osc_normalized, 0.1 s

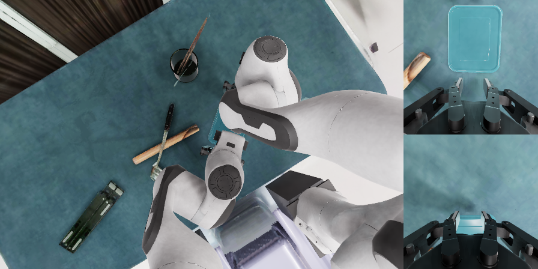R 445 -218 43, -10 13 -99, -78 -62 0, 40. L 332 -75 42, 11 -13 -99, -78 -62 0, 40. Camera 384 -35 900, 4 -2 -100, -54 -84 0

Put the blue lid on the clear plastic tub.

[-0.002, 0.003, -0.018, 0.000, 0.000, 0.000, 0.05, 0.001, -0.003, -0.019, 0.000, 0.000, 0.000, 0.07]
